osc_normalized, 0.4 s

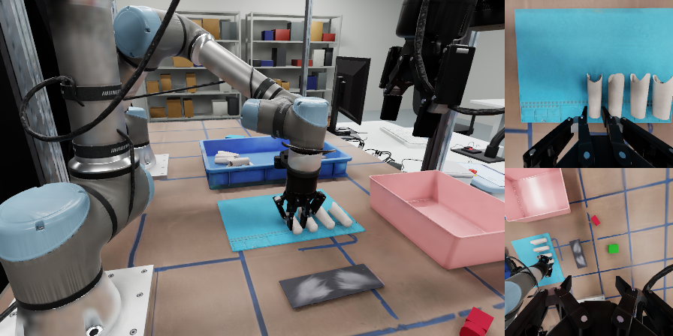R 496 -461 350, -7 1 -100, -21 -98 0, 87. L 469 -185 28, 0 10 -100, 100 4 0, 31. Camera 213 -791 448, 20 90 -37, 98 -22 1

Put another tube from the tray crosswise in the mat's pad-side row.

[0.000, 0.000, 0.000, 0.000, 0.000, 0.000, -0.99, -0.032, 0.153, 0.426, -0.005, 0.006, -0.215, 0.25]
